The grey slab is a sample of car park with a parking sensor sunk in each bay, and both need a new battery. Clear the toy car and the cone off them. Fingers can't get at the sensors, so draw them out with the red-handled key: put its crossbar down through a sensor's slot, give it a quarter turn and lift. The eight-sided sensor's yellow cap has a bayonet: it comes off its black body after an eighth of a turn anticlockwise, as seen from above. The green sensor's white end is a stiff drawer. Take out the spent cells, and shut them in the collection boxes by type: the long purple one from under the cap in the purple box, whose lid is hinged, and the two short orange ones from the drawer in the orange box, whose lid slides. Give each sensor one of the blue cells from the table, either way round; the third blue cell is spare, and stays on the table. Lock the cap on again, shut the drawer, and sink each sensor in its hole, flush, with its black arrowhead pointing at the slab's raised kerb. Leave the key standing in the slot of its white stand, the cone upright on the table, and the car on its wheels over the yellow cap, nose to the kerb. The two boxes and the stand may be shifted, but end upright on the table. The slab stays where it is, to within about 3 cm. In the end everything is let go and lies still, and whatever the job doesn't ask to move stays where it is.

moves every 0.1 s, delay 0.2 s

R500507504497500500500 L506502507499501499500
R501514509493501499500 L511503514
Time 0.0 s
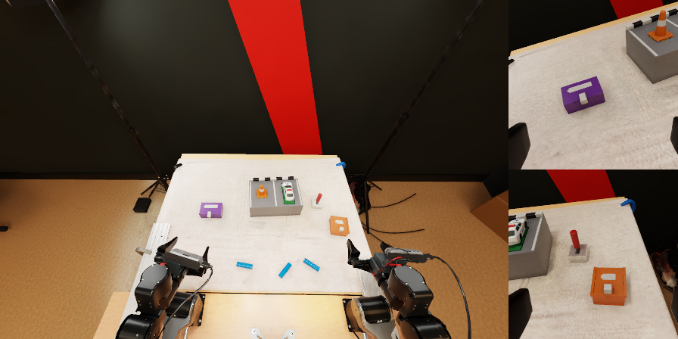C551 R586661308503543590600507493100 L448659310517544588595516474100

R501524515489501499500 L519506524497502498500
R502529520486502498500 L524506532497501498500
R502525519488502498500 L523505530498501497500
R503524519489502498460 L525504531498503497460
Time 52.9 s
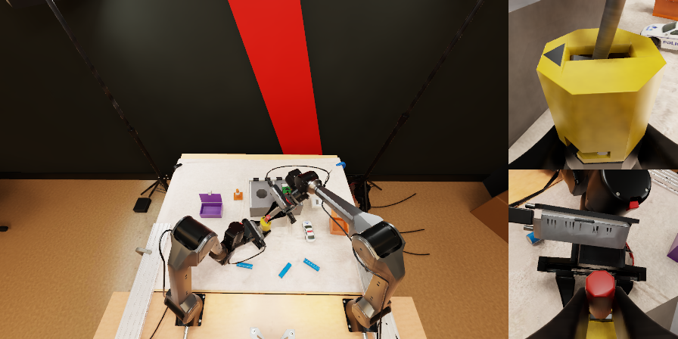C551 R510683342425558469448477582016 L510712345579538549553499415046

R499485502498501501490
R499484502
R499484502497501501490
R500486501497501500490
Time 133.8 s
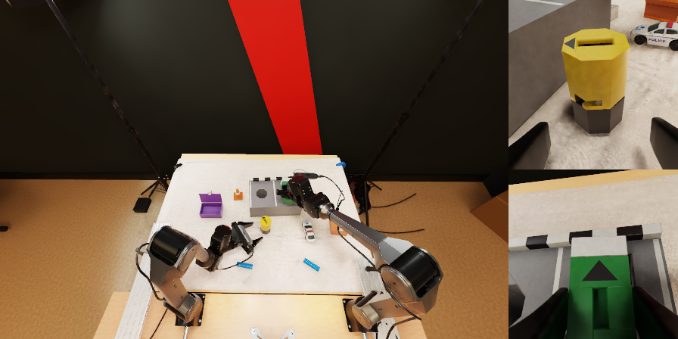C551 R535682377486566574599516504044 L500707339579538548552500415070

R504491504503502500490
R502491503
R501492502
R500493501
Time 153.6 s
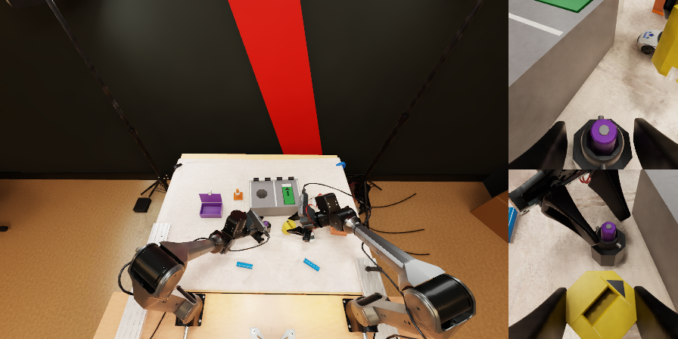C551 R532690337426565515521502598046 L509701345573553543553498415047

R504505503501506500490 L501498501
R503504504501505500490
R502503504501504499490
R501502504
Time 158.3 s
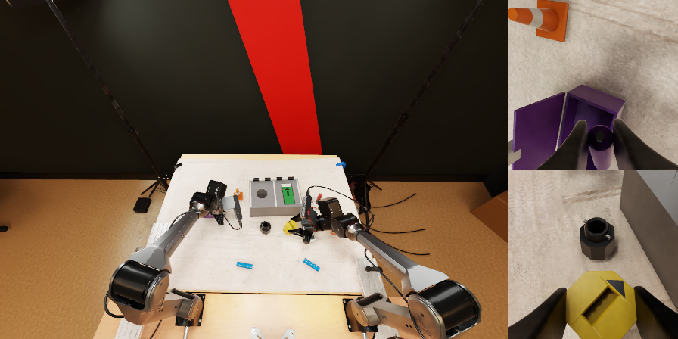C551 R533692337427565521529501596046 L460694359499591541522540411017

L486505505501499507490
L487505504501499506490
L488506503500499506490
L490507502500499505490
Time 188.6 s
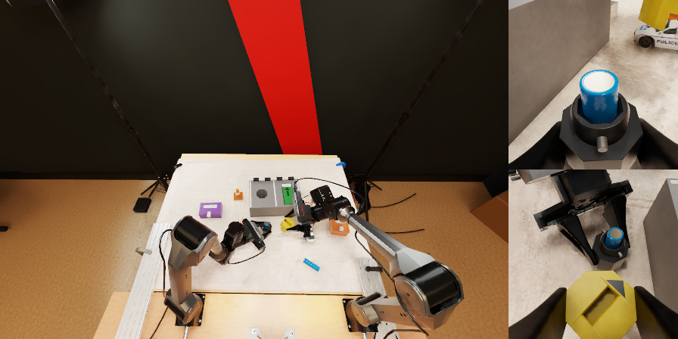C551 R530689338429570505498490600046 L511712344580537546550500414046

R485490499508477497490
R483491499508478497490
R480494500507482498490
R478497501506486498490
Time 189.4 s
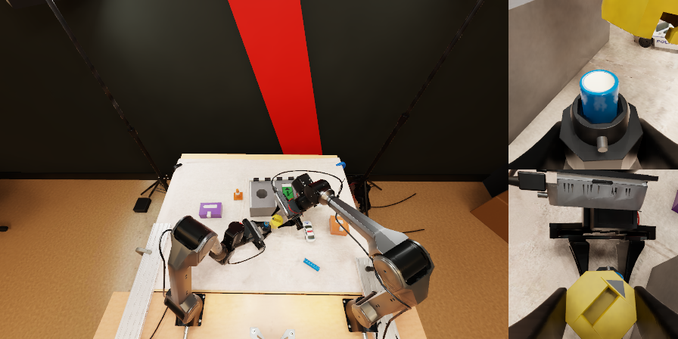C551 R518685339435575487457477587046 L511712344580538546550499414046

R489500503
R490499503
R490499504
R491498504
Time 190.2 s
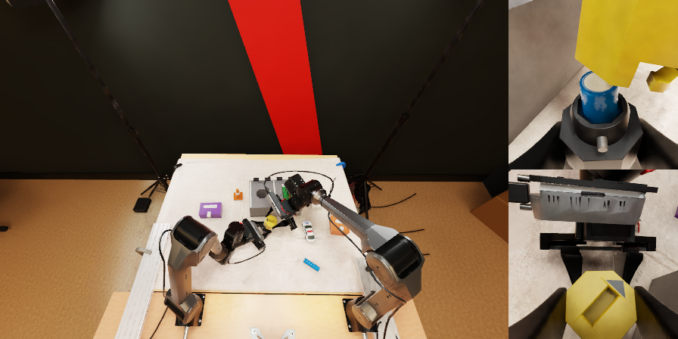C551 R513687340436575485455478586046 L511712344580538546550499414046

R498496503
R498496503
R498496503
R498497502
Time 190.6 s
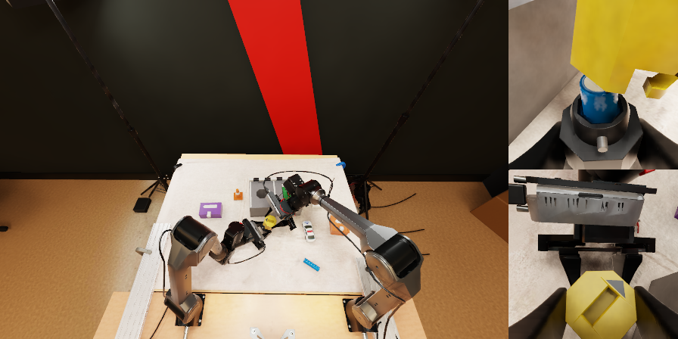C551 R512687340436575485455478586046 L511712344580538547550499414046

hold
hold
hold
hold
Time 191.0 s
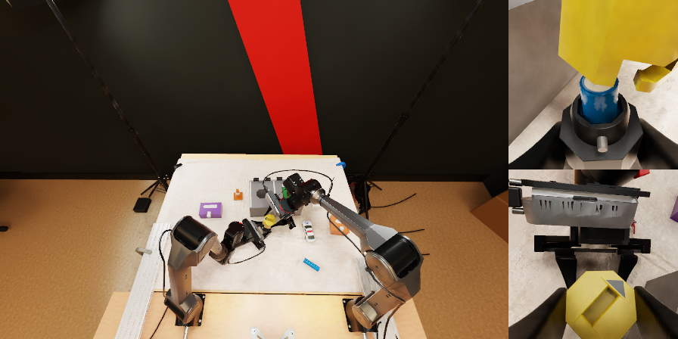C551 R512686341436575486455477586046 L511712345580538547550500414046

R499506499
R499512499501500499490
R499517499
R500521497
R501520497499500498490
R501518497
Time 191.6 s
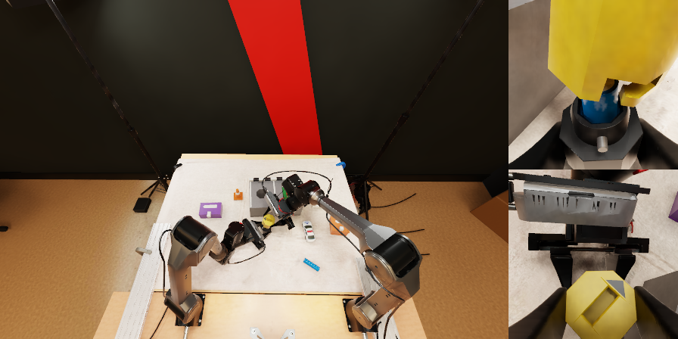C551 R511689341436575488455475586046 L511712345580538547550500414046

R501514499499500498490
R500510500498500498490
R500508501496500497490
R499505502495500497490
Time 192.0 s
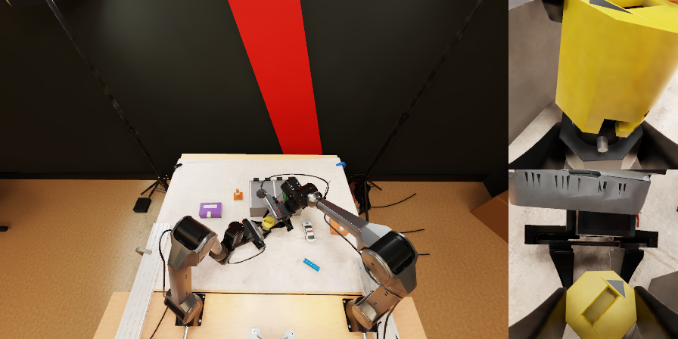C551 R511693341437576487454476586046 L511712345580538547550500414046

R499504503490500493490
R500503503486501490490
R501505502486501490490
R502507500488500492490
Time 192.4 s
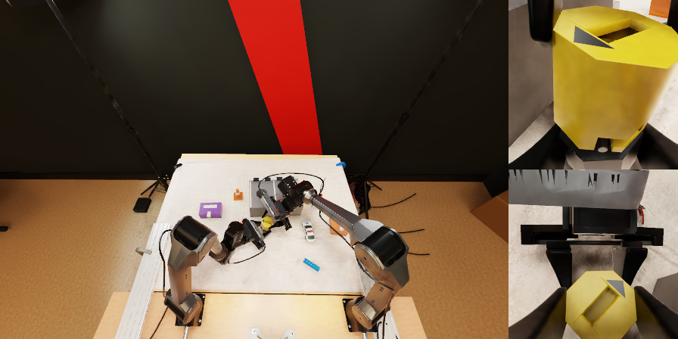C551 R509695342440578482453484587046 L511712345580538547551500414046

R502507499493500495490
R503506499496500497490
R503503499
R503502499
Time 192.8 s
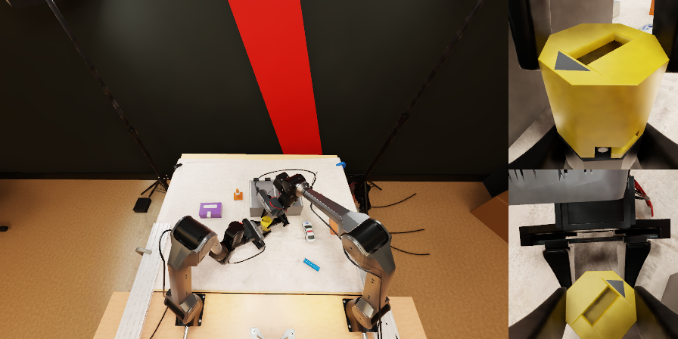C551 R509697343445579473453497588046 L511712345580538547551500414046

R503502499
R503502499
R503502498
R503502498
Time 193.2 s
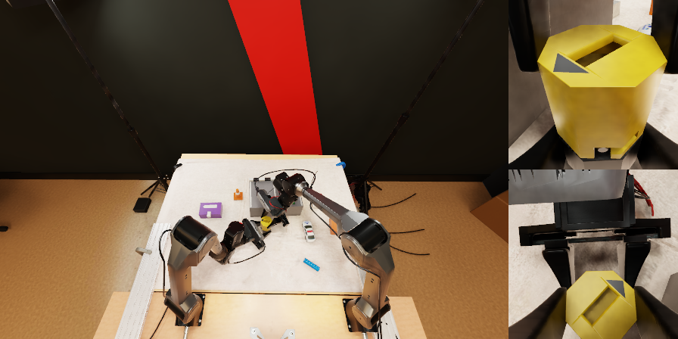C551 R509697343446579473453498588046 L511712345580538547551500414046

R502502498
R502502498
R502502499
R502502499
R502502499
R501502500
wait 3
R500501500499504500490
R500500501499509500490
R500501500499515500490
R499501501499520501490
R499501501500522501490
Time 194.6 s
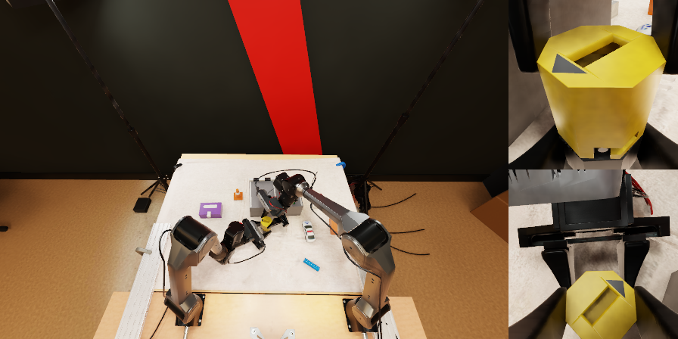C551 R509697343445579473455499589046 L511712345580538547550500414046

R499500501500523500490
R498500501500524500490
R499500501500524500490
R499500501500524501490
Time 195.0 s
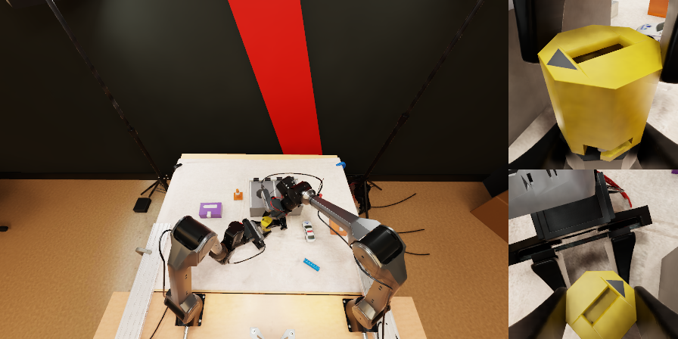C551 R509697344440579485476500597046 L511712345580538547550500414046

R499500501500524501490
R499500501500524501490
R499500501500523500490
R499500500500520500490
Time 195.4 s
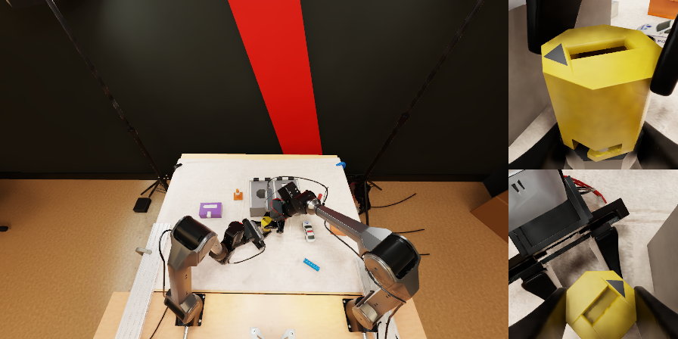C551 R509697344438579503505501600046 L511712345580538547550500414046

R500500500500517500490
R500500500500511501490
R500500499501506501490
R500500499501503501490
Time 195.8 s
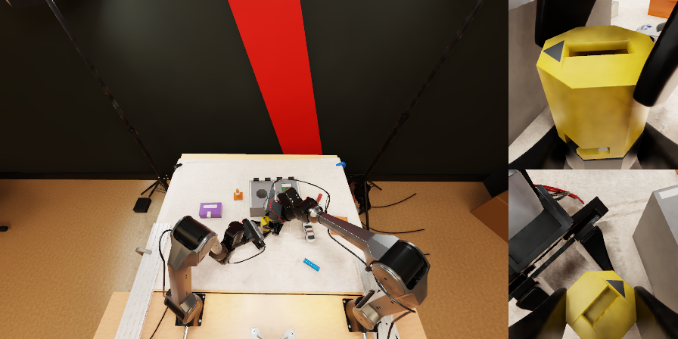C551 R509697344441579514524501597046 L511712345580538547550499414046

hold
hold
hold
hold
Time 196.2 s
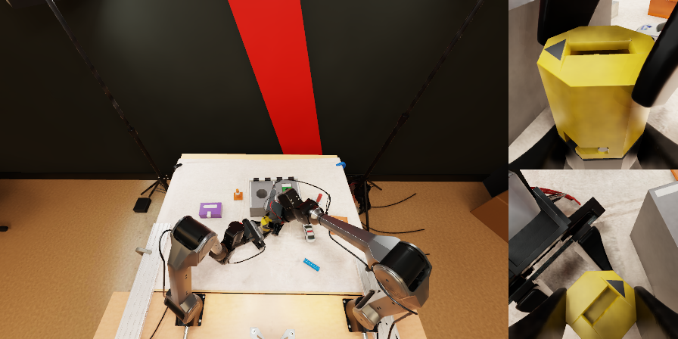C551 R509697344441579516528501596046 L511712345580538547551499414046

hold
hold
hold
hold
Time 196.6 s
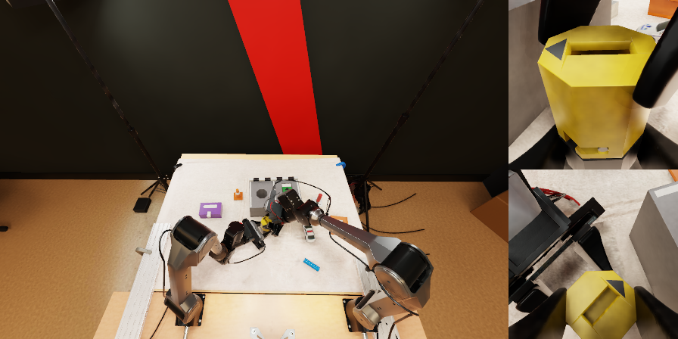C551 R509697344441579517528500596046 L511712345580538547550500414046

L499500500500500500524
L499500501500500500524
L500500500500500500520
L500501500
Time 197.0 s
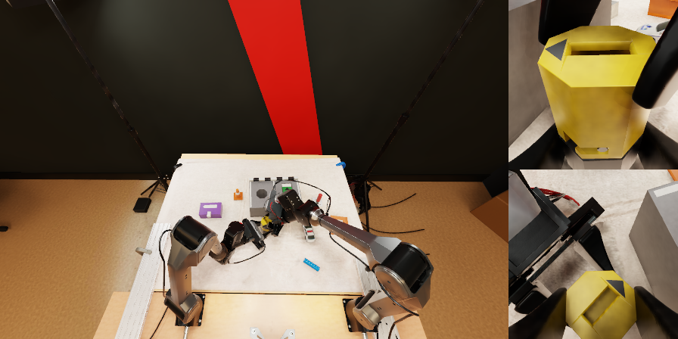C551 R509697344441579518530500596046 L511712345580537547550500414057

hold
hold
hold
hold
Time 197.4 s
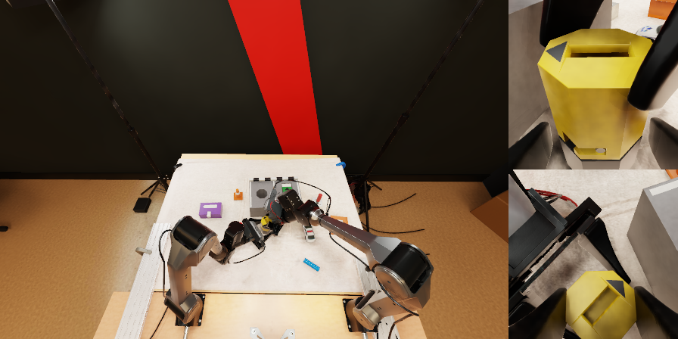C551 R509697344441579518531501595046 L511712345580537547551500414068

hold
L493498495
L486495491
R499491499 L480488486
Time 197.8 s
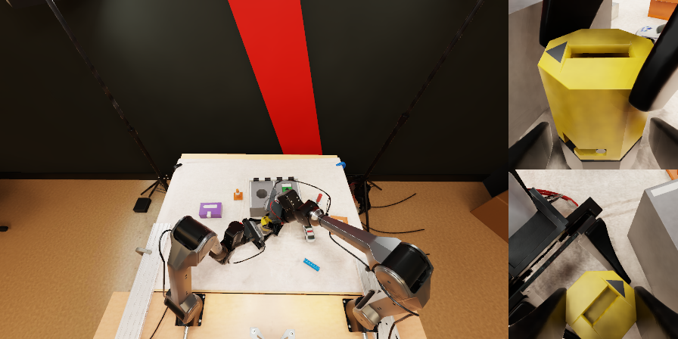C551 R509697344441579518530500595046 L511712345580537547551500414068

R500482499 L477483484499500500500
R500467502500504501490 L481482485499499500500
R499453505501508504490 L485484488499497500500
R496447509503510506490 L489489490498497501500
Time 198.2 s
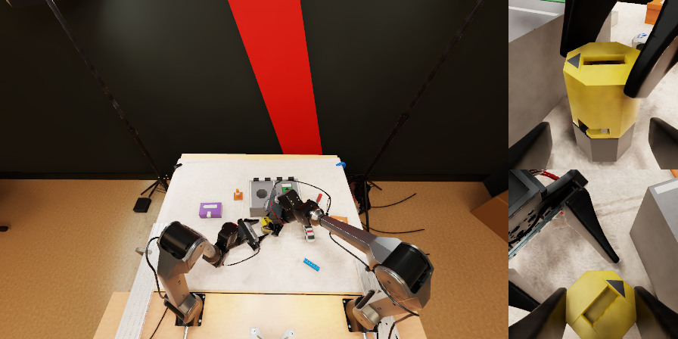C551 R509697344442579517529501596046 L506707342580536548551501414068

R493438515505511508490 L491488493498495500500
R491435517506511508490 L491487495498492500500
R493434518506511508490 L492485496498490499500
R493445514505509508490 L494491497498493500500
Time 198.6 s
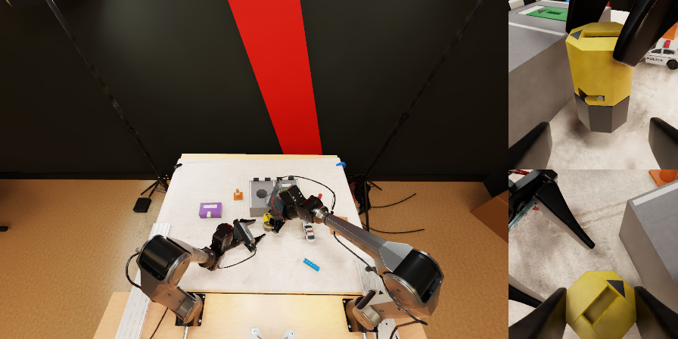C551 R511687345444580522538501592046 L502700340579535551554501416068

R494446517505509508490 L495492496498491499500
R495444521505510508490 L495491496498489499500
R495439525506512508490 L495489495498487498500
R495448520506510507490 L495493497498489499500
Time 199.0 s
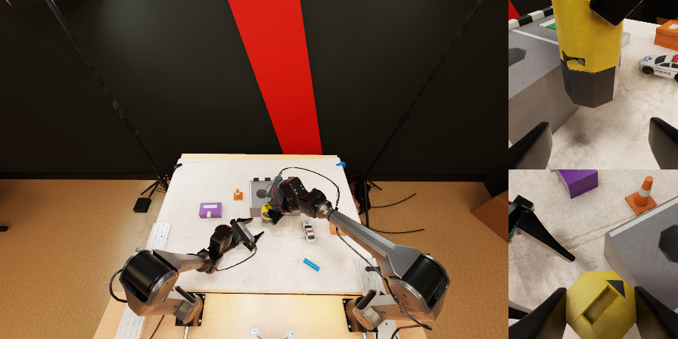C551 R509676349444578529546500589046 L500694339575533558561501421068

R496459529506511507490 L495494497498489499500
R496469538506512507490 L495493496498487499500
R495472546506513508490 L494491496499485498500
R495479549506513508490 L493491498499482498500
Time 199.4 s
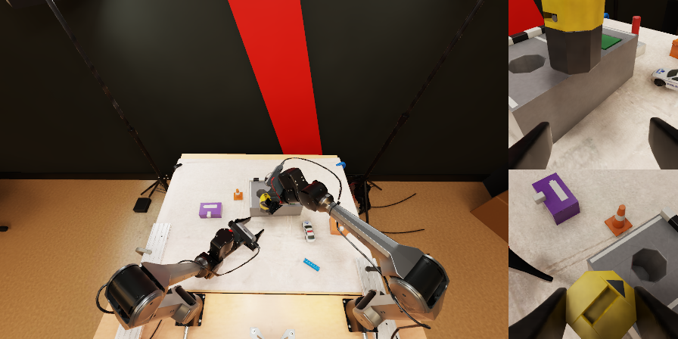C551 R508666355445575537554499584046 L499690339568531567570500429068

R495483546507512508490 L493492498500483498500
R495484540507510508490 L494494498500485499500
R496483532507508507490 L495495498499488499500
R496483525507506507490 L495494499500487499500
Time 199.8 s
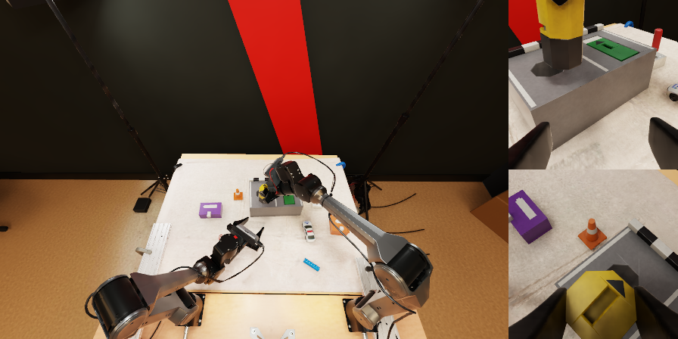C551 R508668367448573544564498577046 L498686338556529578581500442068

R496484519506505507490 L496493499500486499500
R497484516506504507490 L497491500501486498500
R498487513505503506490 L497490501501488498500
R499489511504503505490 L497491501501488498500
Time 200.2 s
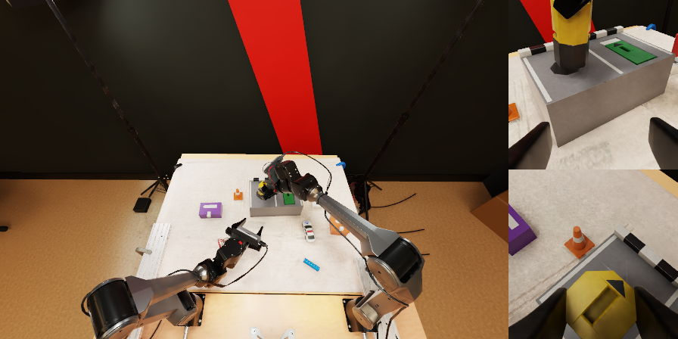C551 R508671372449572548567498574046 L496685337547529584587500451068

R499489510504503504490 L498491500501488498500
R498488509504503504490 L498491500501489498500
R498486509504502505490 L498492500501489499500
R498485508504502505490 L498492500501490499500
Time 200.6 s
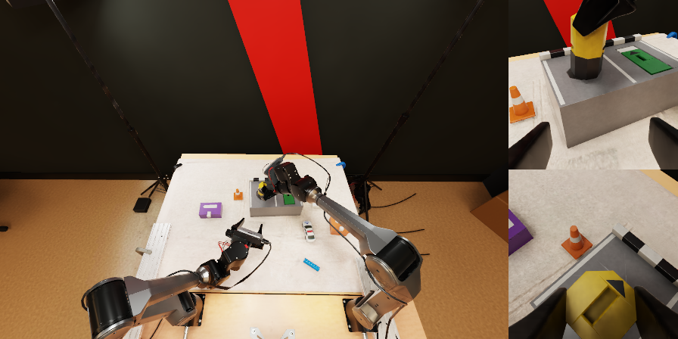C551 R507673373449571549568498574046 L495682338536527589593500463068

R498486508504502505490 L499494500501493499500
R498485507503502504490 L500497500501496499500
R499485507503502504490 L501498500
R499485506503502504490
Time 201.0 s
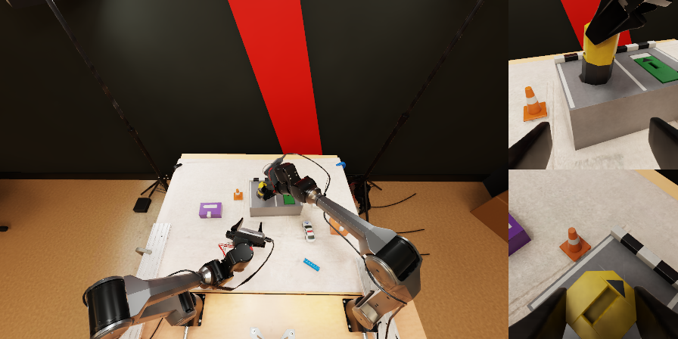C551 R507674374449570550568497573046 L495680338526525593596500473068

R499485506503502504490
R499486506503502504490
R499486506502502504490
R500487505502501503490
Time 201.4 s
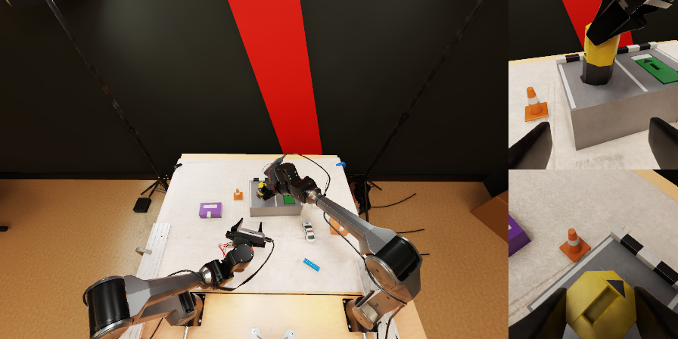C551 R507674374449569551568497573046 L495679337526525593596500473068

R500489504
R499490503
R498491502
R498493501
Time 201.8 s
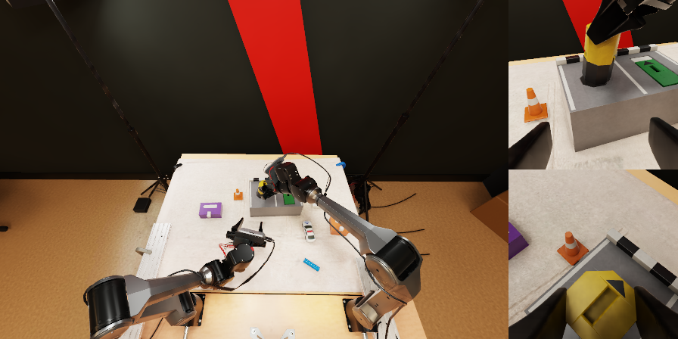C551 R508673375449569552569498572046 L495679338525524594597499474068

R499495500
R499497499
R500498499
hold
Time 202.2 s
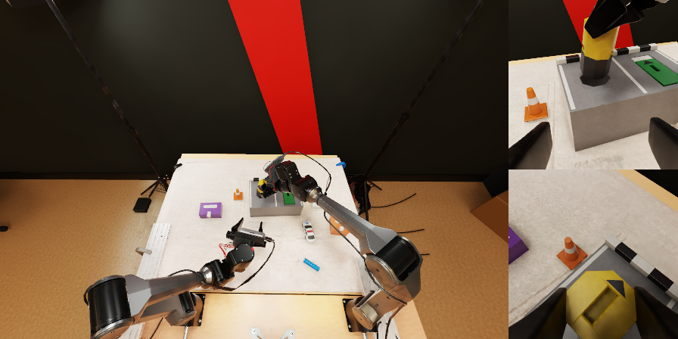C551 R507672376448568552570498572046 L495679338525524594597499474068

hold
hold
hold
hold
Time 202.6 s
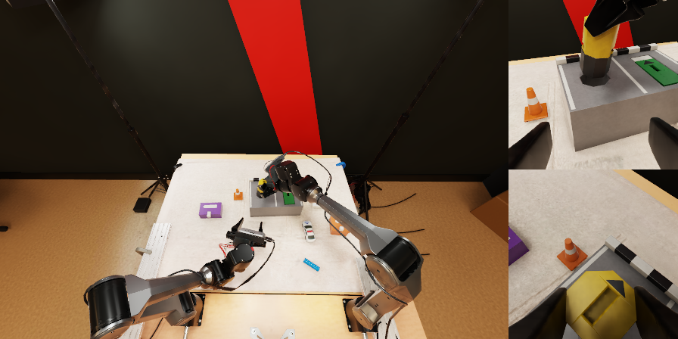C551 R507671376448567553570497572046 L495679338525524594597499474068

R500504500
R500507501499500501490
R500510500
R501514499497500500490
R503515497496500499490
R504514495495500498490
R503516497493500495490
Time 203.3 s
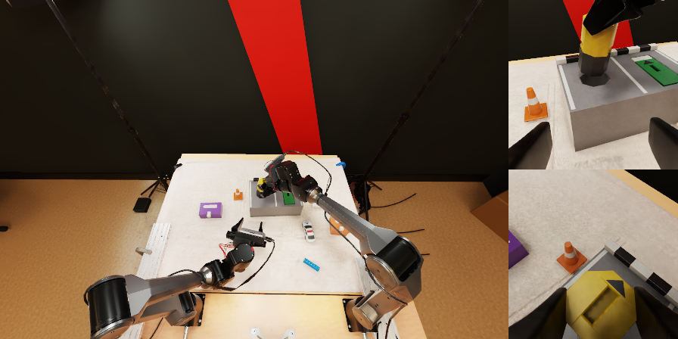C551 R507671376447566554570498572046 L495679338525524594597499474068

R500516499490500493490
R499516501489500492490
R497515502488500491490
R497517502490500492490
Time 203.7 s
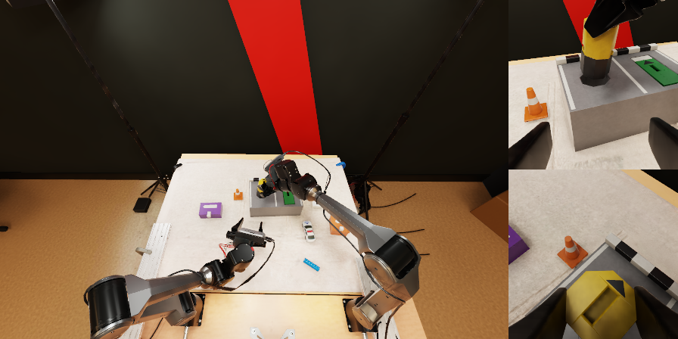C551 R507672376449570550570499572046 L495679338525524594597499474068

R497519501491500493490
R498519499493500495490
R498520499495500496490
R498520499496500496490
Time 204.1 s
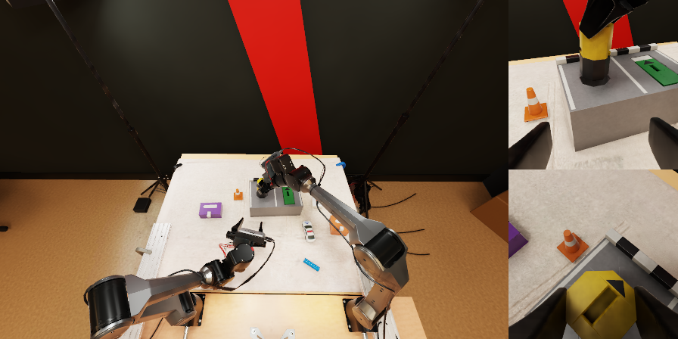C551 R506673378453576544570501572046 L495679338525524594597499474068

R499517499496500497490
R499515500497500497490
R499514499497500497490
R499513498497500497490
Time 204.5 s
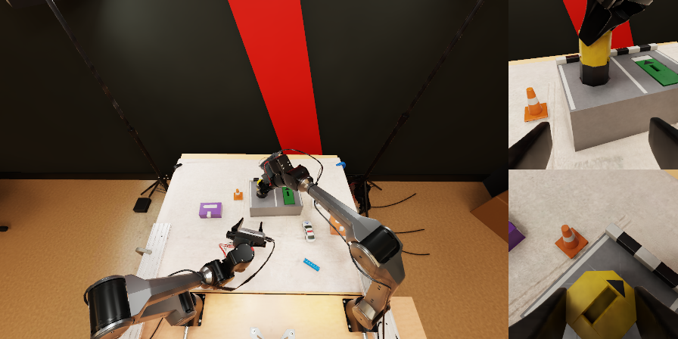C551 R506676379454578543570502572046 L495679338525524594597499474068

R500513498497500497490
R500512498497500497490
R500512498497500497490
R500512497497500497490
